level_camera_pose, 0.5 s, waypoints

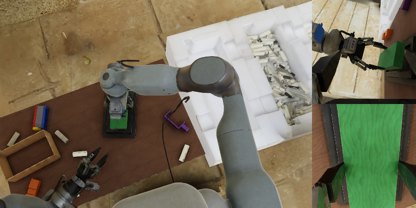R -155 1221 370, -7 100 0, -100 -7 1, 70. L -198 1143 174, 64 -2 77, 18 98 -12, 86. Camera 1447, 0 95 30, 100 0 0
R461805342493600500400493501070 L450786293564498577518598488086

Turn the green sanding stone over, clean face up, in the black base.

R460806343500600501400500502029 L450790294564500577517598486086
